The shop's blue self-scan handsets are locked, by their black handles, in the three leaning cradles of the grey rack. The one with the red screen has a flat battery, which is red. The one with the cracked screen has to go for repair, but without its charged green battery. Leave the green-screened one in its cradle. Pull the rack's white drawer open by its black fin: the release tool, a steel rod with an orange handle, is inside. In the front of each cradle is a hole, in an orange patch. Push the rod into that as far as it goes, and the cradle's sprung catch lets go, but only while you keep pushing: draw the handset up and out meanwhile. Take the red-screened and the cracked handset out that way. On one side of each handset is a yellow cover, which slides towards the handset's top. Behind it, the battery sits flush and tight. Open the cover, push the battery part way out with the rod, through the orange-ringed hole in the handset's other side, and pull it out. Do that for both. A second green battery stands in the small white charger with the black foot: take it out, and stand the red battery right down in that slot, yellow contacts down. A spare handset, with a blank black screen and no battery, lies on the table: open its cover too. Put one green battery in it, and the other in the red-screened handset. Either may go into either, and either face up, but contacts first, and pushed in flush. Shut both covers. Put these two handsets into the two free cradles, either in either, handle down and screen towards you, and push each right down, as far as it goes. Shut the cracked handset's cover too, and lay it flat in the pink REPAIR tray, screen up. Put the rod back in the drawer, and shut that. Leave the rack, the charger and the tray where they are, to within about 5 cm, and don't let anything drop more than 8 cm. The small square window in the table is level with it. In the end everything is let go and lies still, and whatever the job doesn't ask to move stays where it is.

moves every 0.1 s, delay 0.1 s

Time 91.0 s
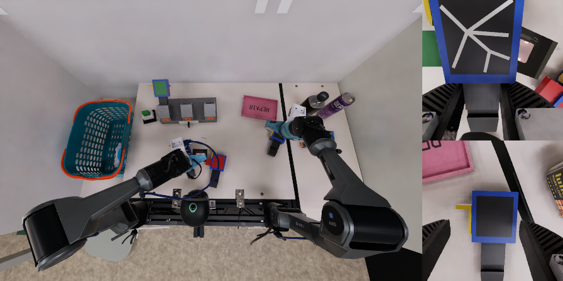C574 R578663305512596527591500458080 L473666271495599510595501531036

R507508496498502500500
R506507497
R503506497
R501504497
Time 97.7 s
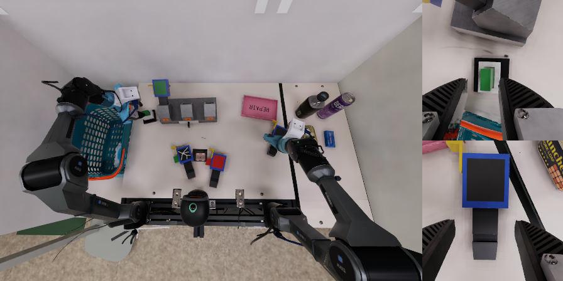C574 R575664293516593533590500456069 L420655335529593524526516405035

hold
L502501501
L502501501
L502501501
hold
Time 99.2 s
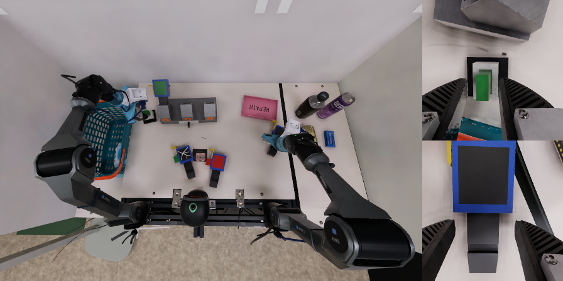C574 R575673294512597523590499456069 L422664335522597513523507403035

R501502504
R501500503
R501501503500502501460 L501500500500500502465
R501501502500502501460 L501500500500500502465
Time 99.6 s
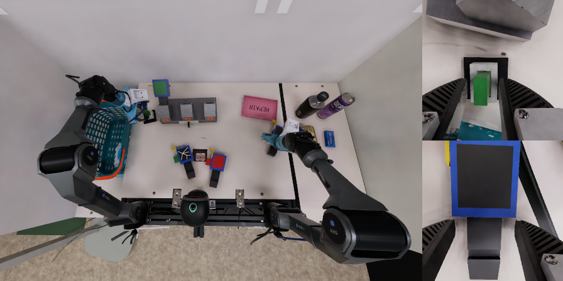C574 R575673294512597523590499456055 L421665335521597512524507403021

R501501502500501501460 L501500500500501501479
R500500501500501501464 L500500500500500501486
R500500501500501500465 L500500500500500501486
R500500500500500500465 L500500500500500500487
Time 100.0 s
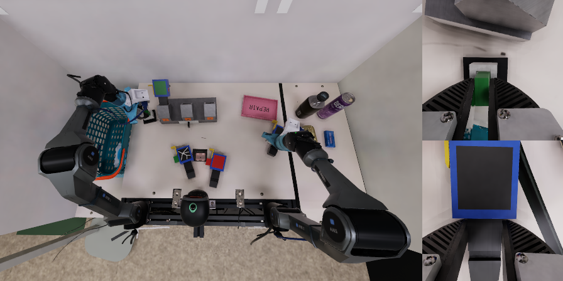C574 R576673295512597523589500455036 L422665335521597512523507403014

hold
L499493500502500500490
L499487499503500500490
R500492500503500498490 L499485499504500500490
R500485500506500497490 L499484498504500500490
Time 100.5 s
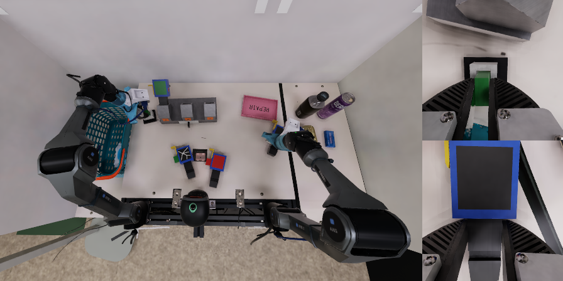C574 R576673295512597523589500455036 L422663335520597513523508403014

R499481500508500496490 L499488498503500500490
R499479502508499496490 L499491498
R500481503508498496490 L499493498502500499490
R500485502506498497490 L499494498
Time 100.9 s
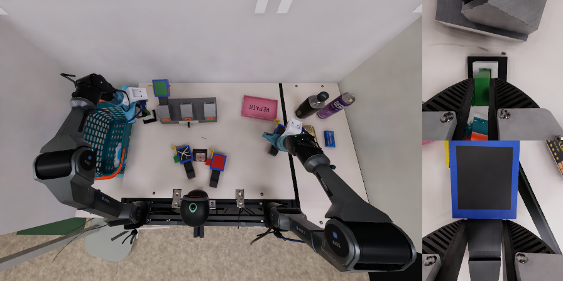C574 R576669295515595528588500453036 L422660335520597516523511403014

R500489501504498497490 L499492498
R500492502503498498490 L499490498503500499490
R500494502503499498490 L499488498503500499490
R500494501502498499490 L499488498503500499490
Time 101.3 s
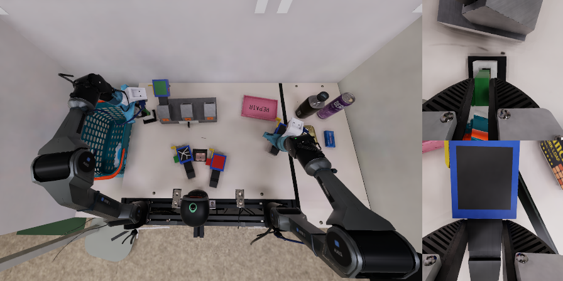C574 R576668295516594531589500454036 L422658334520597517523512403014

R499494501502498499490 L500491498
R499494502502498499490 L500494499
R499496501 L500496499
R500498501 L500496499
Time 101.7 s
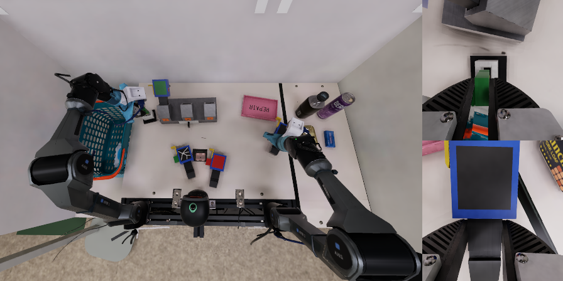C574 R576666295516593532589500454036 L422656334520596518523514404014

L500497499
L500497499
L499497499
L499498499
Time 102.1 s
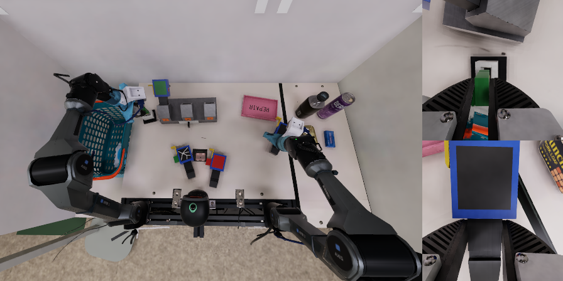C574 R576666295516593532589500454036 L422656334520596519523514404014

hold
hold
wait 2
R485496497501495504490 L506491497502494498490
R470493494501491509490 L511481495505488495490
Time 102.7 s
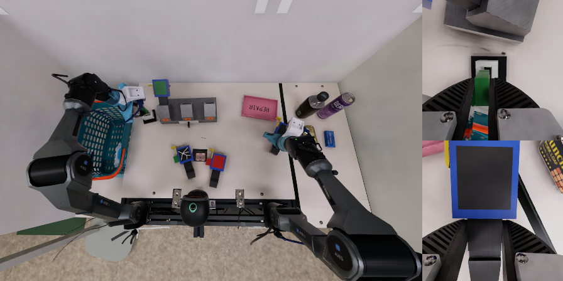C574 R575666295516593533590500456036 L422655333521596519524514404014

R470493493501491509490 L511481496505487494490
R465493492500491511490 L513478499506485493490
R461493490500490513490 L514476498507484492490
R467494491499492511490 L512480499506486494490
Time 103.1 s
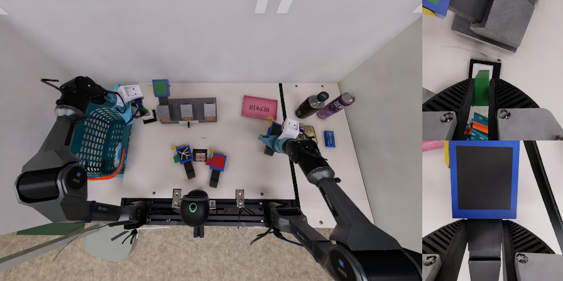C574 R566663294504593536594509466036 L424649331524594526538516409014

R464493491500491512490 L514477499506486493490
R461491491501490513490 L516475498507484492490
R467493493501492511490 L513480499506487494490
R464492493501491513490 L518481497505486492490
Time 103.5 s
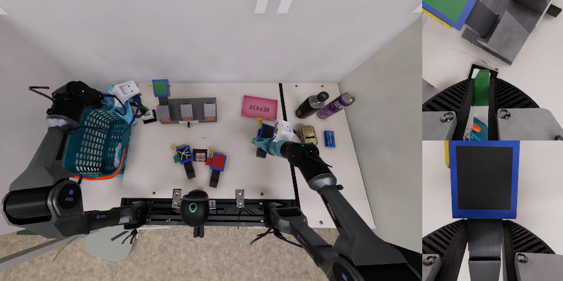C574 R555661291489592537595521477036 L428641328525590536553518417014

R461491492501489514490 L522482494504484490490
R468493493501491512490 L519487495503487492490
R466491493501491513490 L525490493502487489490
R461490492501490514490 L531494489500486487490
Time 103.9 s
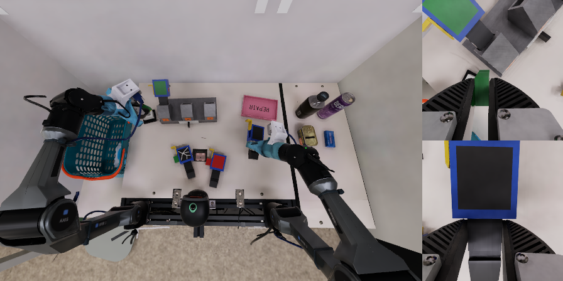C574 R544658289473589536594532489036 L433636325527587542567515427014

R469491494501492511490 L526496491500489489490
R465491493501491513490 L529496490500488488490
R461490492501490515490 L533495488500487486490
R468491493501492512490 L527495492500489489490
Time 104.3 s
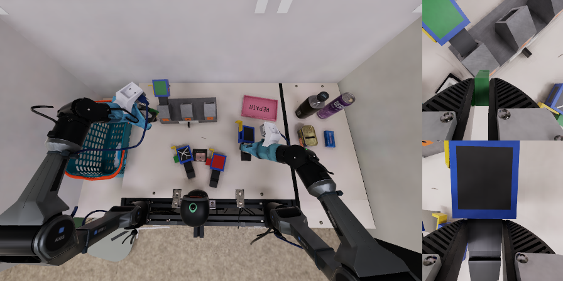C574 R533656288457584534589545501036 L443636319532583545578503438014

R466490492501491513490 L529494490499489487490
R462489491501490514490 L532494488498488485490
R468491493501492512490 L526495491499490488490
R465490492501491514490 L529495490498490487490
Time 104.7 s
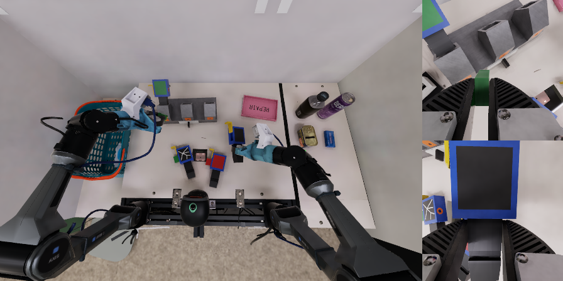C574 R523652286444577532583555513036 L453635314539580546584489447014

R461490491500489515490 L533494488498488485490
R467492492500491513490 L527494490498490487490
R479494494499495509490 L529494489497490486490
R489497496498498505490 L533493488496490485490
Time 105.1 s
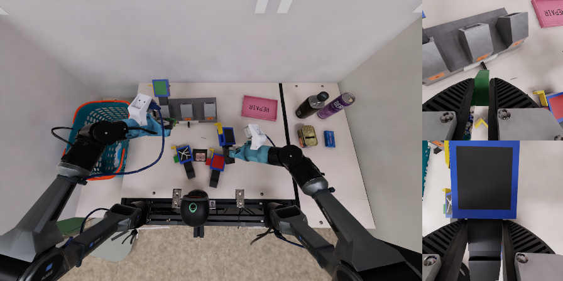C574 R515650285435570529576562521036 L460634309543577547587477456014

R493499498497500504490 L527494491497492488490
R494499498497500503490 L529494489495491486490
R495499498497500503490 L532494487494491484490
R495499499497500503490 L527494490496492487490
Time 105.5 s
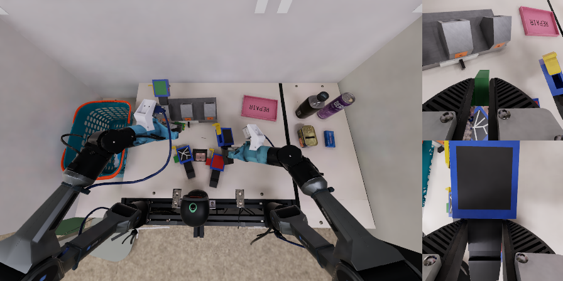C574 R514650284434570528575562522036 L469633304550574546586463466014

R496498499498500503490 L529493489495492486490
R497498499 L533493487493491485490
R498498500 L526494490495493488490
L528494489493493487490
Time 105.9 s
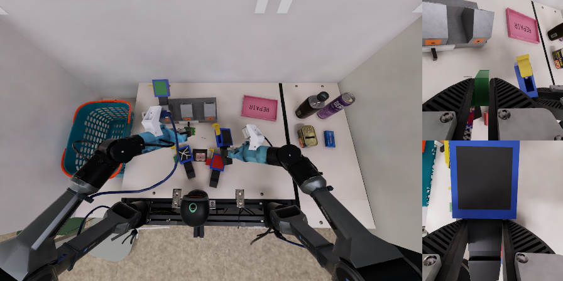C574 R513650284432568527573565521036 L479633298556570544582448478014

L531494487492493486490
L526494490493494488490
L524494491493494489490
L523494492494494490490
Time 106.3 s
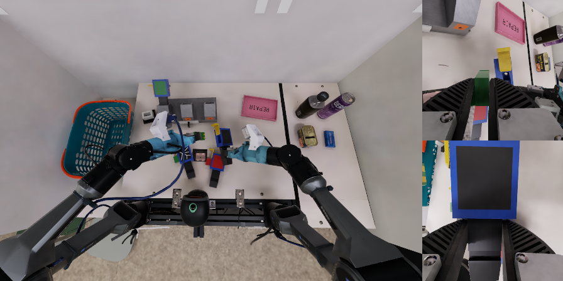C574 R512650284432568527573565521036 L487632293562566541576436489014

L523495492494494490490
L520496493495495491490
L513498497498497495490
L510501502500498497490
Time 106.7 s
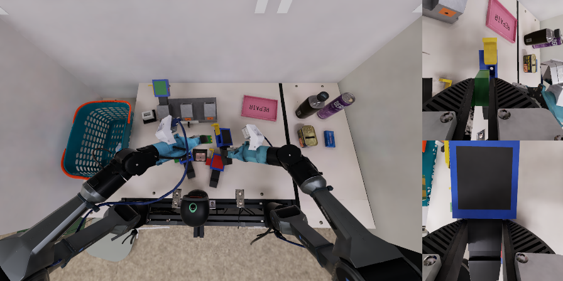C574 R512650284432568527573565521036 L493631289566563540570428498014

L509504505
L510506506
L510507505
L510508505
